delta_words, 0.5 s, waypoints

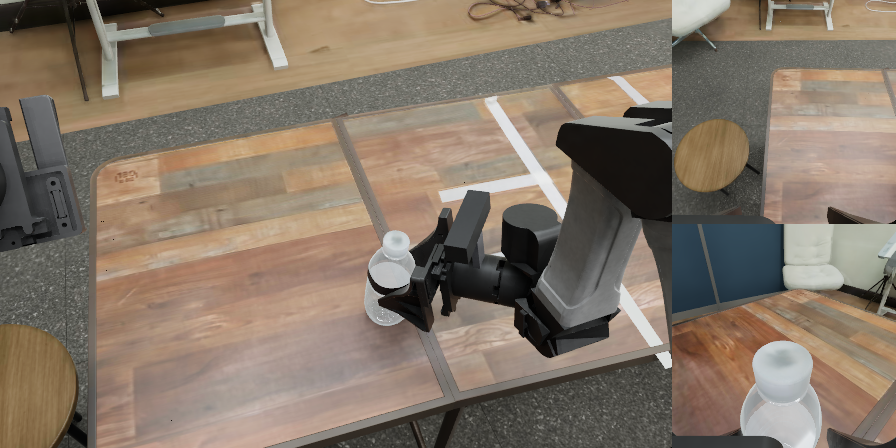R 82 641 452, -87 26 41, 42 -1 91, 73. L -255 360 304, -20 67 72, 96 -1 28, 74. Camera 716, 0 76 66, 100 0 0

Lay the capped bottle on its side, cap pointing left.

R left 13 down 6 away 7 tipnear 2 cw 1 tipright 1 L right 0
